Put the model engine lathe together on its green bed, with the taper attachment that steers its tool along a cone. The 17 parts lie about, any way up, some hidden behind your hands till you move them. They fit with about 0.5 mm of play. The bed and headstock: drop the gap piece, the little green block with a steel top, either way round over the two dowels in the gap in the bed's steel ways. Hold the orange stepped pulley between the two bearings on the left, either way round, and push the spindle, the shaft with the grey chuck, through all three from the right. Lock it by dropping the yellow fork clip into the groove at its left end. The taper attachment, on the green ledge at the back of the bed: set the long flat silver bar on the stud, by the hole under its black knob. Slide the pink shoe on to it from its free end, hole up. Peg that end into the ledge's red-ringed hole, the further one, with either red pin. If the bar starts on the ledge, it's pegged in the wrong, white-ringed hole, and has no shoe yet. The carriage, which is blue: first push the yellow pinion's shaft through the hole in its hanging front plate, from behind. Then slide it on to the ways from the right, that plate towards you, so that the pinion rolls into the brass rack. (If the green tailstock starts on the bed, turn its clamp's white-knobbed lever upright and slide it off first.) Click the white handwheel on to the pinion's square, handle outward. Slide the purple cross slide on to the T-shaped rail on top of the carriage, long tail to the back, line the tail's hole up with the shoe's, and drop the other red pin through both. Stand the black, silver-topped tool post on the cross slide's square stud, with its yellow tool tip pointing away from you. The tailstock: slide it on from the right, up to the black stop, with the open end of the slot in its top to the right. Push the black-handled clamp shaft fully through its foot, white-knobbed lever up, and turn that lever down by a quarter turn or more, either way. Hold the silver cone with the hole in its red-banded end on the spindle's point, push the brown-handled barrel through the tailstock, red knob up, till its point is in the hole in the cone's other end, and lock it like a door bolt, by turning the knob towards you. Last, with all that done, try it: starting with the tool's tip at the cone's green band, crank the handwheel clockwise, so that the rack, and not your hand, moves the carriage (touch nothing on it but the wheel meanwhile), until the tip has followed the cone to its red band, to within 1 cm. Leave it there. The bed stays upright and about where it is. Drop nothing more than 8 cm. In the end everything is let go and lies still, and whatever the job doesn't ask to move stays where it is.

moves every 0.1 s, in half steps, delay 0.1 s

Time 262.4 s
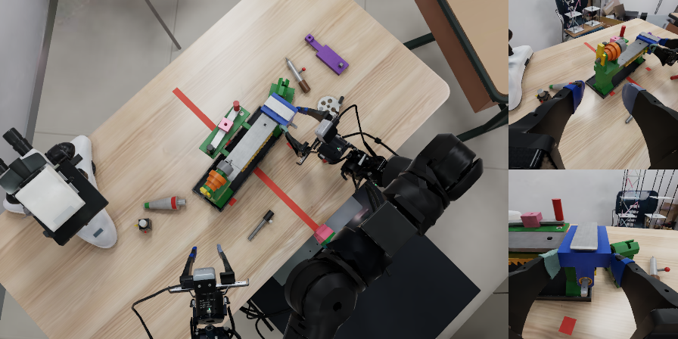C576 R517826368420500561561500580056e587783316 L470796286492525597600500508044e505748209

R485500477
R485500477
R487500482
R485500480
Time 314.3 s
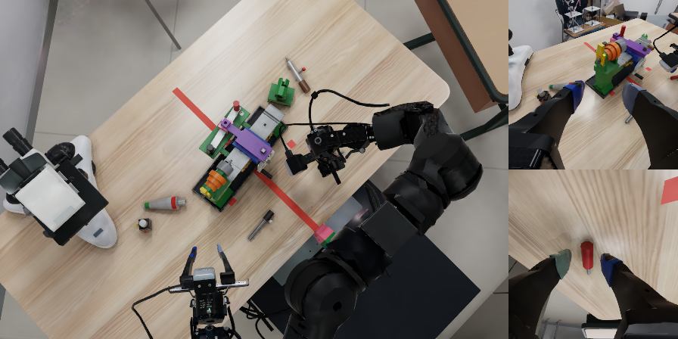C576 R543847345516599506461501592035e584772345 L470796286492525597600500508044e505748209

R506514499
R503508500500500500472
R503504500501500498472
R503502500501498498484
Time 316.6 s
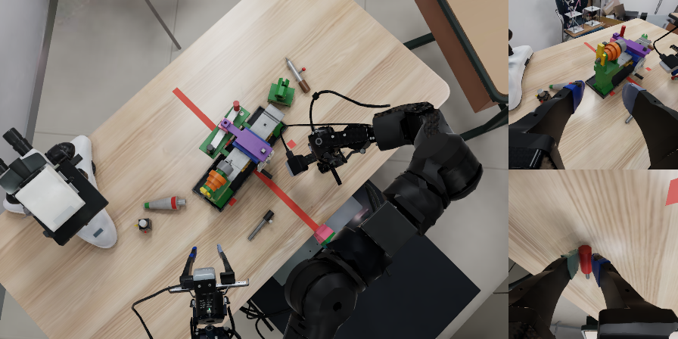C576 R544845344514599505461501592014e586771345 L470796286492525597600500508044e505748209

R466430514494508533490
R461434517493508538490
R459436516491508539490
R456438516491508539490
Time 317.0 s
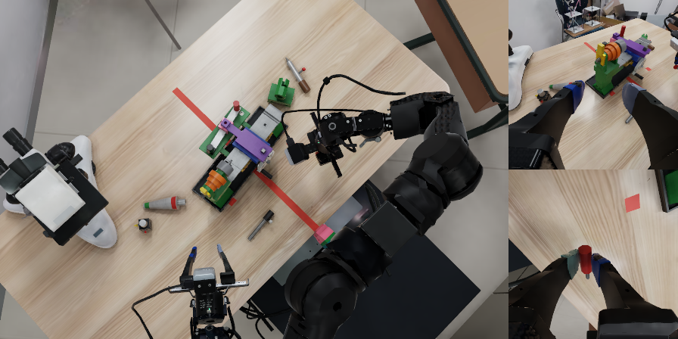C576 R536832346489599498465498594014e593766349 L470796286492525597600500508044e505748209

R455440518493508538490
R453442516491508537490
R451444517490508538490
R448446517491508539490
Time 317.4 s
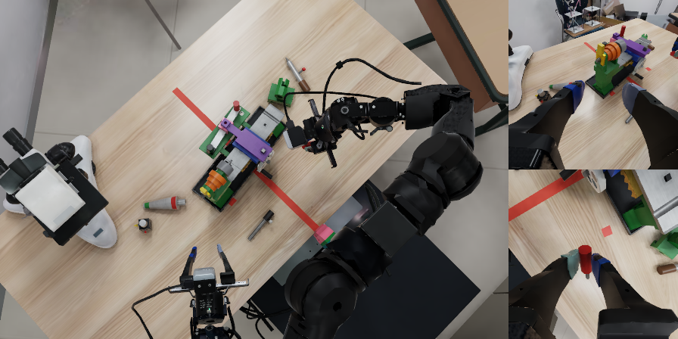C576 R527823349466594494471496596014e598763350 L470796286492525597600500508044e505748209

R448450517493508538490
R443452516491506537490
R442456518491506537490
R441460522491508537490e492520488
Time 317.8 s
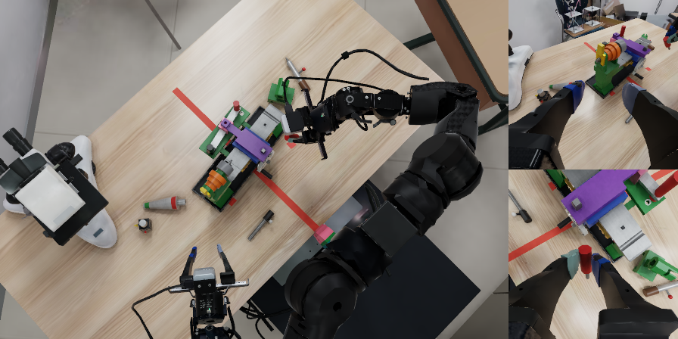C576 R516813351441580490476495597014e599762350 L470796286492525597600500508044e505748209

R438462520490508538490e486526486
R435468520490510538490
R434474521490510538490
R432476520490508538490
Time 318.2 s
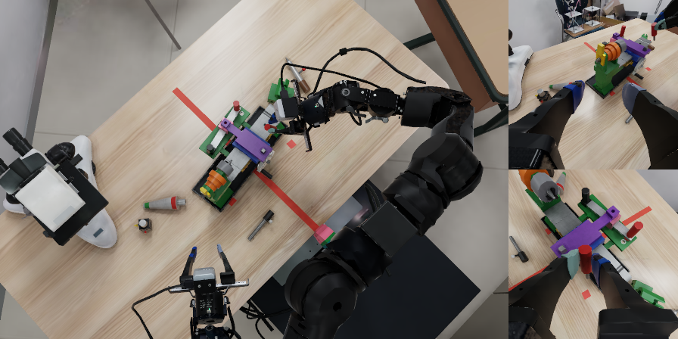C576 R502806355419558489484497599014e596766347 L470796286492525597600500508044e505748209

R430478520491508537490
R455484515495506522490
R459490513494504521490
R456490516494504523490
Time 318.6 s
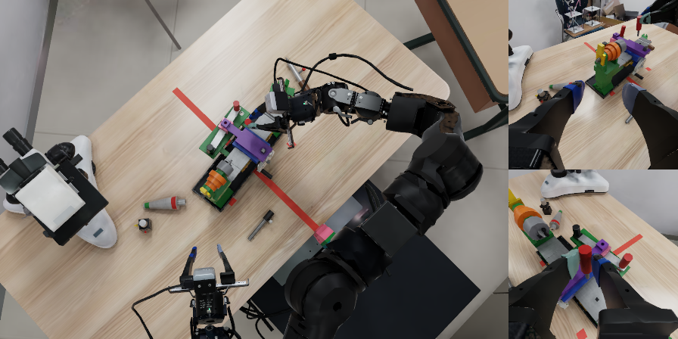C576 R492803357409540489487499599014e589771345 L470796286492525597600500508044e505748209

R455494518495506522490
R470492509497504513490
R477496507497502510490
R475496508497502513490
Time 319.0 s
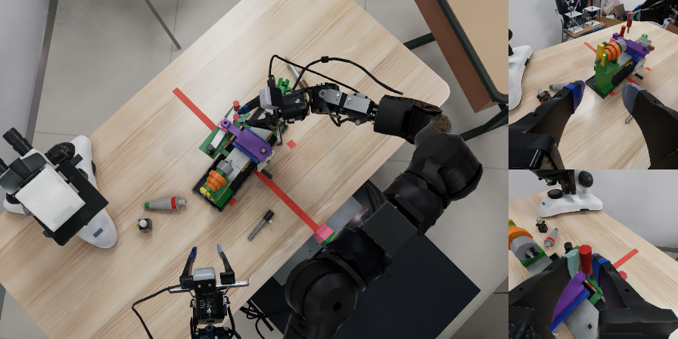C576 R486802359405530491490500600014e584772344 L470796286492525597600500508044e505748209

R475500508496502512490
R479500507497502510490
R482498506498502509490
R482498506499502507490e481494508
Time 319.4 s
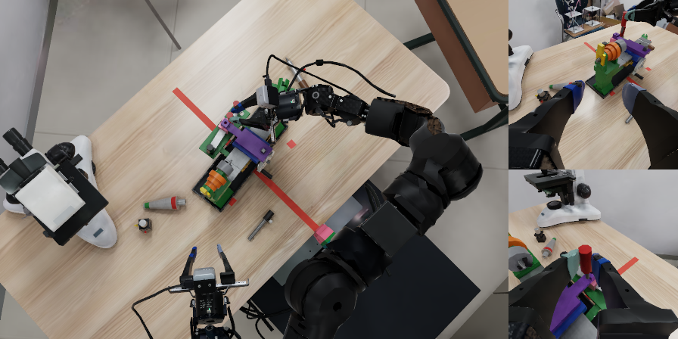C576 R482803361403522491492502600014e579773344 L470796286492525597600500508044e505748209

R482496506499502507490e480494509
R484496507499502507490
R488496506498502506490
R492496504
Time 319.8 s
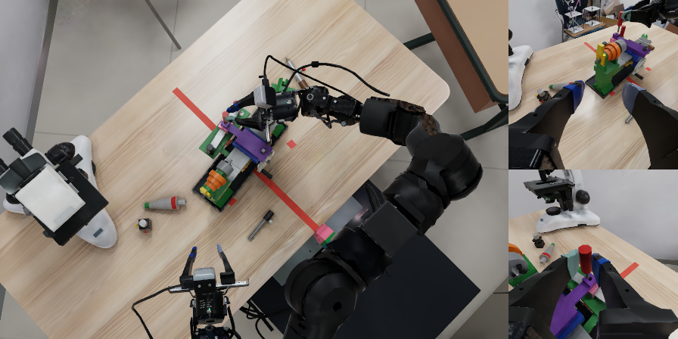C576 R479803361402517492492503600014e577773344 L470796286492525597600500508044e505748209

R496496505
R497496503
R499496502
R497496503
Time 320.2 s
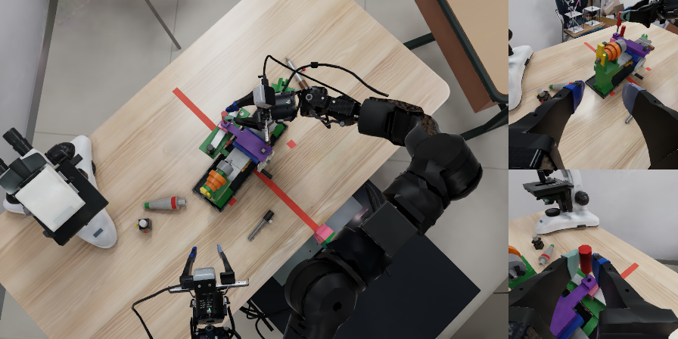C576 R479803361402517492492503600014e576773344 L470796286492525597600500508044e505748209

R497496503
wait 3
R500502500
R502506501503500500490
R502508501
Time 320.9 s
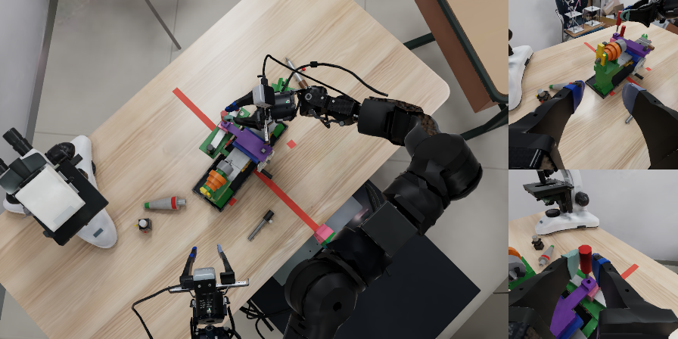C576 R479803361402517492492502600014e576773344 L470796286492525597600500508044e505748209

R502506501503502500490
R503506500
R503506500
R501506498
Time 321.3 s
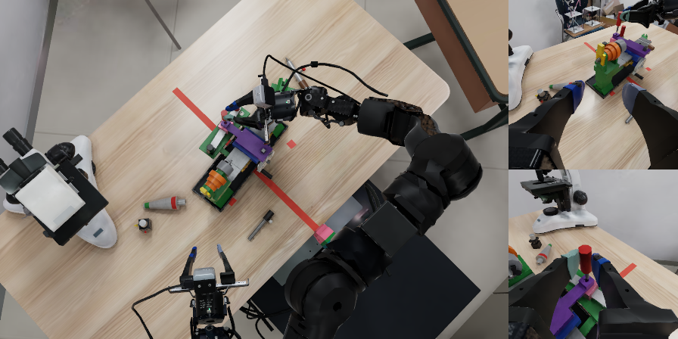C576 R479803362402517493493501600014e576773344 L470796286492525597600500508044e505748209

R501508498
R501506498501498498490
R501506498
R501508498
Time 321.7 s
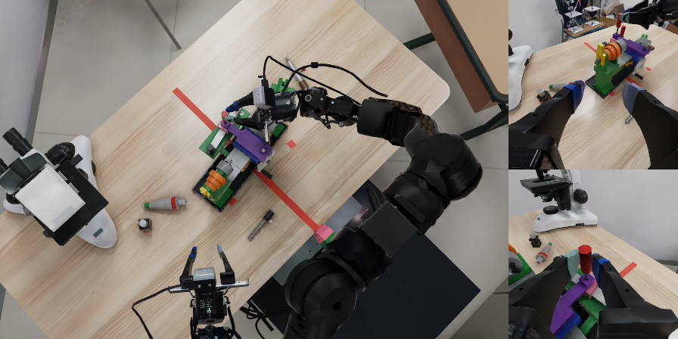C576 R479805362402518493493501600014e575773344 L470796286492525597600500508044e505748209

R500508500
R500510500
R500512500
R498512499
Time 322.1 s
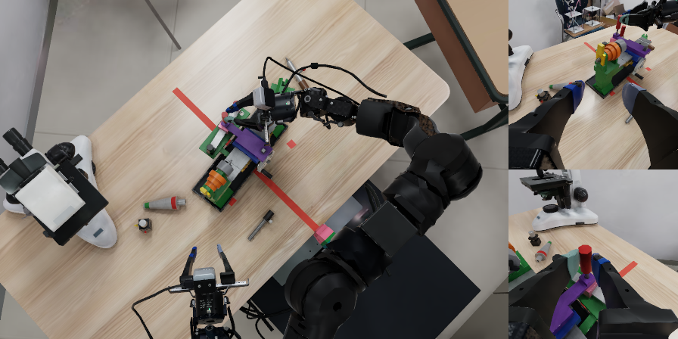C576 R479806362402518493493500600014e574773344 L470796286492525597600500508044e505748209

R498512499e492494507
R498506499e495494509
hold
R502500504
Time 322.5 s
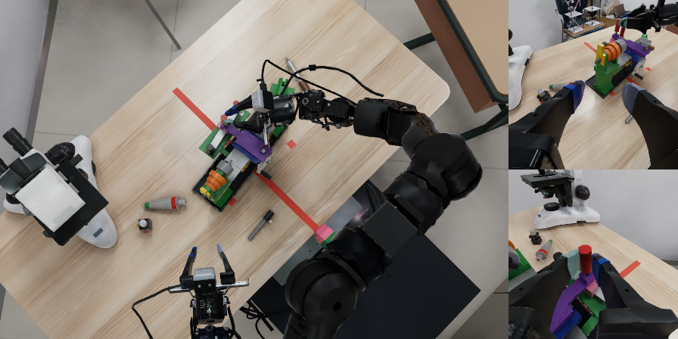C576 R478808360402518491491500600014e573772344 L470796286492525597600500508044e505748209

R503500505
R503500505
R502502504
hold
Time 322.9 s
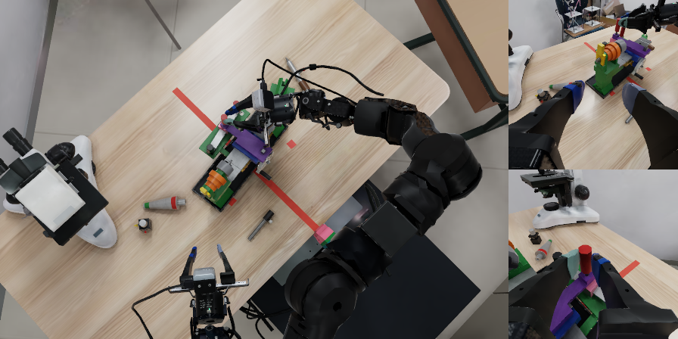C576 R479808361402518492492500600014e573772344 L470796286492525597600500508044e505748209

hold
hold
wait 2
R502500501
hold
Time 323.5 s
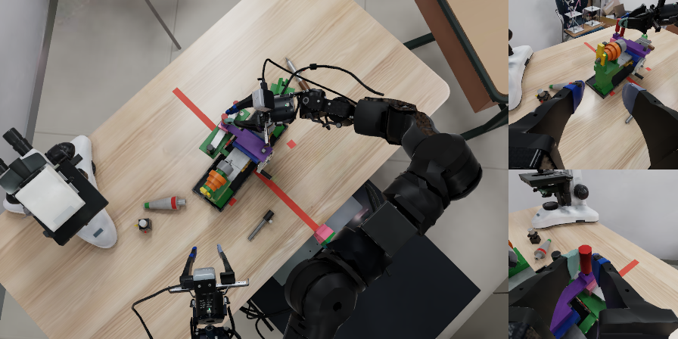C576 R479808361402518492492500600014e573772345 L470796286492525597600500508044e505748209

hold
R502502501
R502504501
R502504501
R500504500
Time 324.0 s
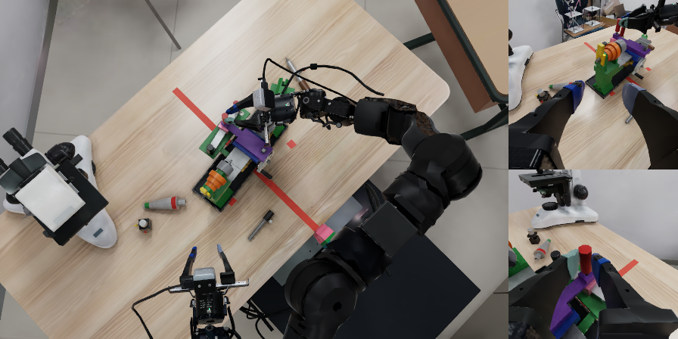C576 R479808362402518493492500600014e573772345 L470796286492525597600500508044e505748209

R498504499
R498506499
R498506499
R501506498
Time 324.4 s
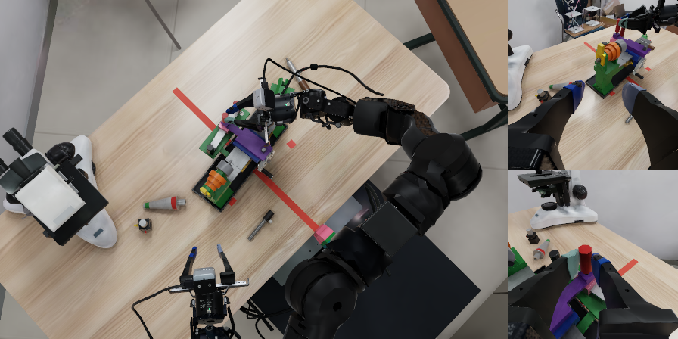C576 R479809362402517493493500600014e573772344 L470796286492525597600500508044e505748209

R500510500
R498514499
R498512499
R497504497
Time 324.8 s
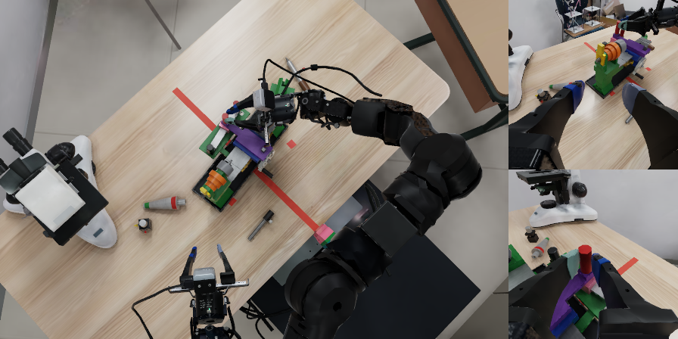C576 R479811362402518493493500600014e571772344 L470796286492525597600500508044e505748209

hold
hold
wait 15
R502500501500500500518
R500500503500500500518
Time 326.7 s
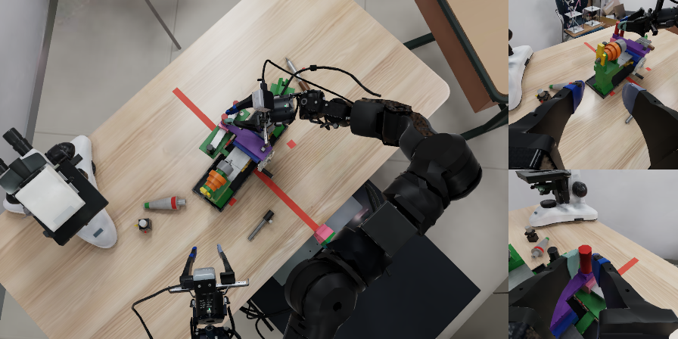C576 R479811362402518492492500600017e571772344 L470796286492525597600500508044e505748209

R500500503500500500513
hold
R519494502
R539492503
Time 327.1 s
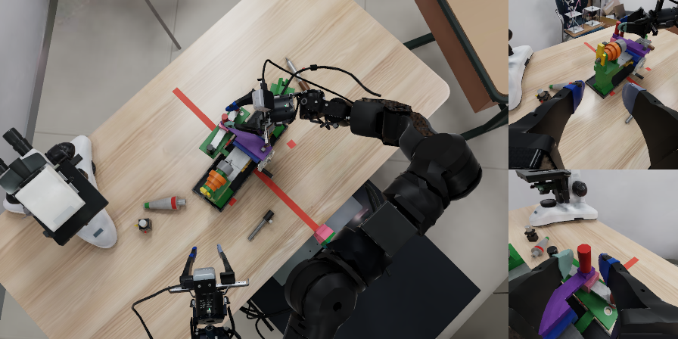C576 R479810362402517491491500600031e573772344 L470796286492525597600500508044e505748209

R553492507500502497540
R559494509500504497540
R567490513500508490527
R576494517499510482508
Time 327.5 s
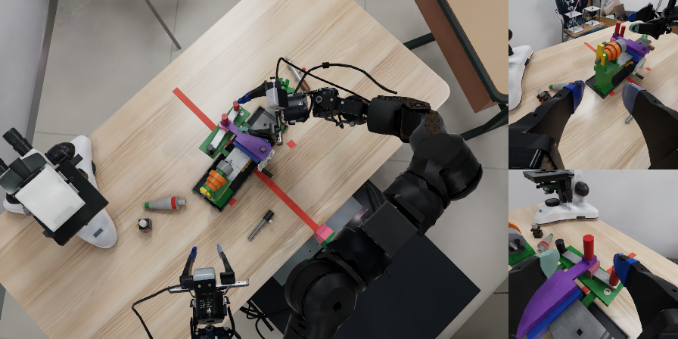C576 R488809362402520493493500600067e582771346 L470796286492525597600500508044e505748209

R576488517501510480500
R575496525500510477500
R574500526499510479500
R573504530499512479500
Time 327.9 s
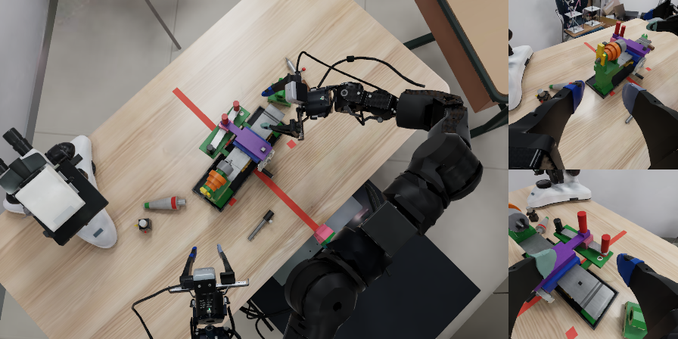C576 R504808367407535500500501600072e597766347 L470796286492525597600500508044e505748209

R571510534499510479500
R568516537500510477500
R566518540500512477500
R556528539498512478500
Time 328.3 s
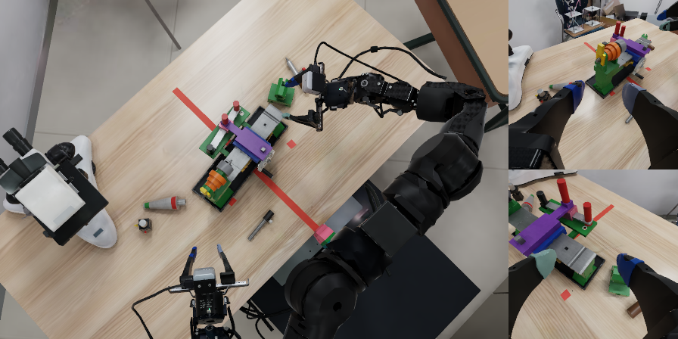C576 R516811373412548506507501600072e604760348 L470796286492525597600500508044e505748209

R549540542498512478500
R543544545496512479500
R523552542496512479500
R506560538496512479500
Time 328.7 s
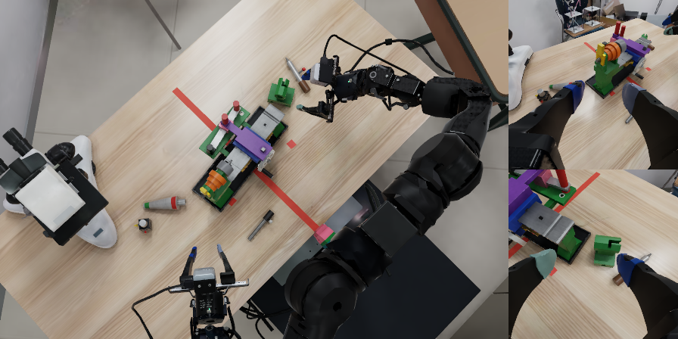C576 R526820382423563512516501599072e604760349 L470796286492525597600500508044e505748209

R493558528495510483500
R494536521498506490500
R487528513499504492500
R484528510498504490500
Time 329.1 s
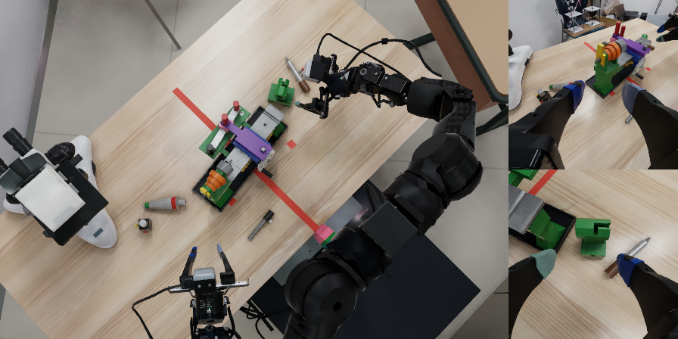C576 R525829386430570514521501598072e597764349 L470796286492525597600500508044e505748209

R482528506498506490500
R485522509499506492500
R488518506499504494500
R491514505
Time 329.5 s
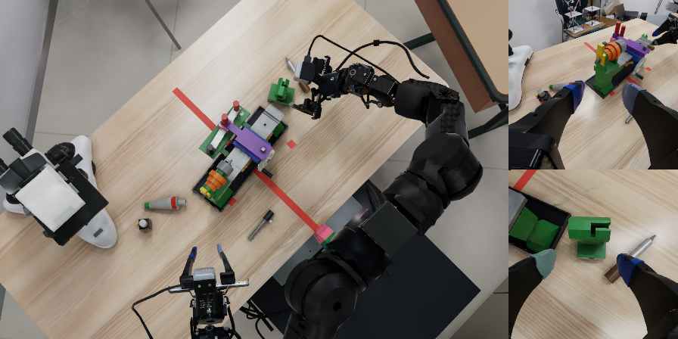C576 R522834387434574515524501597072e592766349 L470796286492525597600500508044e505748209

R493514505499502494500
R493514505499502494500
R491512505498502496500
R493512505498502496500
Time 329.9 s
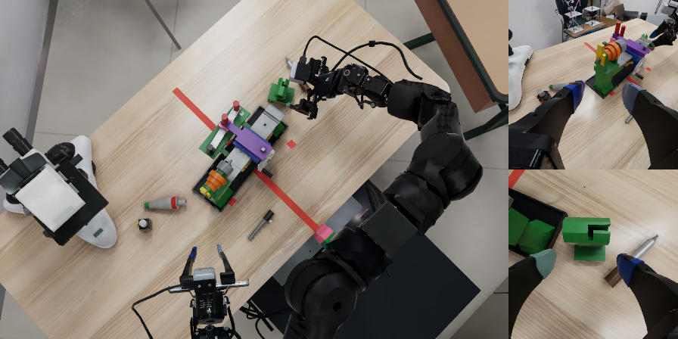C576 R521836388436576516525501597072e588767349 L470796286492525597600500508044e505748209

R497506503
hold
hold
hold
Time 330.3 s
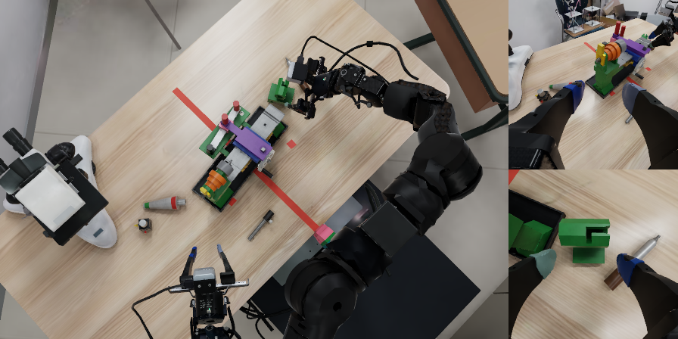C576 R520837388438577516525501597072e585768349 L470796286492525597600500508044e505748209

R492512504
R483520505
R480518502500500503500
R483514502
R489514504
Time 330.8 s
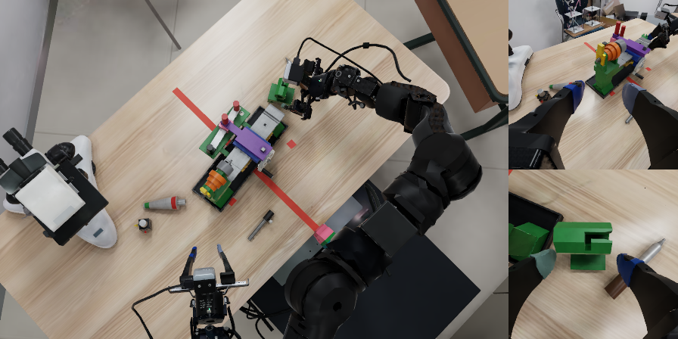C576 R518841389437576516525501597072e581769349 L470796286492525597600500508044e505748209

R488512503
R488510503
R488510503
R489510504
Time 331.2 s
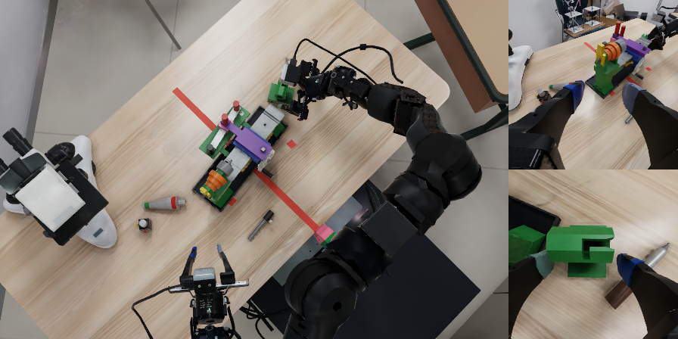C576 R516843389437576516525501597072e575769348 L470796286492525597600500508044e505748209

R490508502
R494504501500500500465
R497500500500500500465
R500498500500500500478
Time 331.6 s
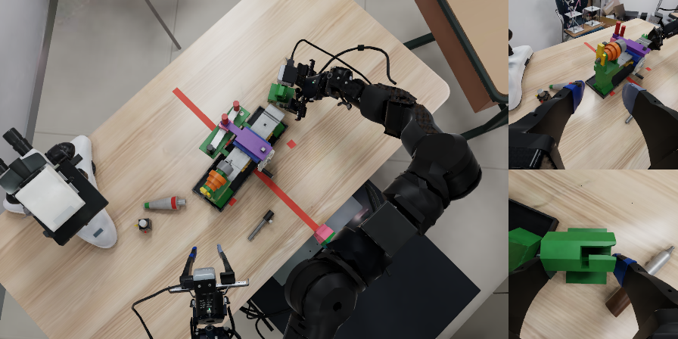C576 R514844390437576516525501597046e572769348 L470796286492525597600500508044e505748209

R500500500500500500492
R498498499500500500492
R500498500500502500492
hold
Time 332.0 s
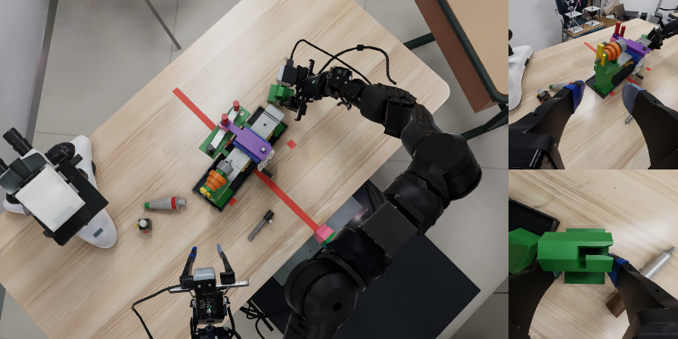C576 R514844389438577515525501597046e572769348 L470796286492525597600500508044e505748209

hold
hold
hold
hold
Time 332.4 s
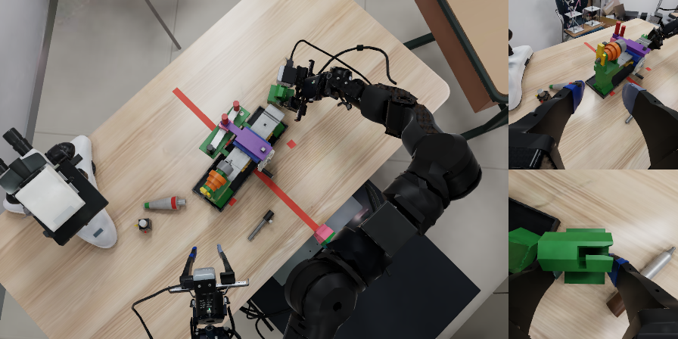C576 R514844389438577516525501597046e572769348 L470796286492525597600500508044e505748209

hold
hold
R498474499
R500448500500504500490
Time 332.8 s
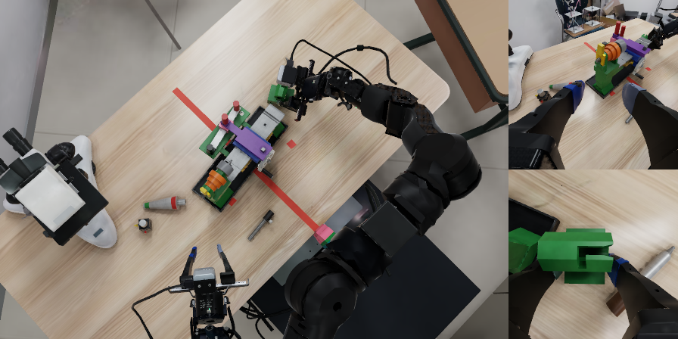C576 R515843389439578516526501597046e576769348 L470796286492525597600500508044e505748209

R501426496502516504490
R503422490500528503490
R503424471497530503490
R504428467499530502490
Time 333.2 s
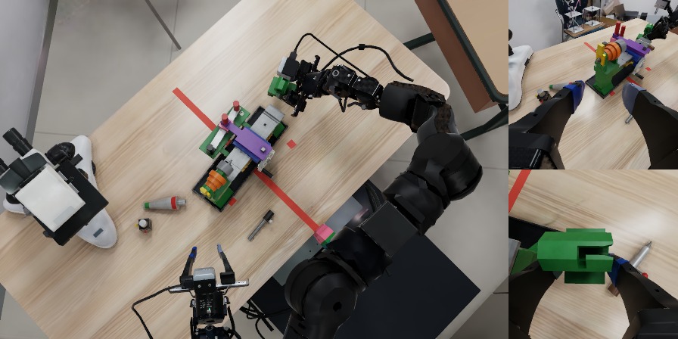C576 R515831388441577525540501591046e587768349 L470796286492525597600500508044e505748209

R502456468500522503490
R501482473500514503490
R506500477498510499490
R502500481500508500490
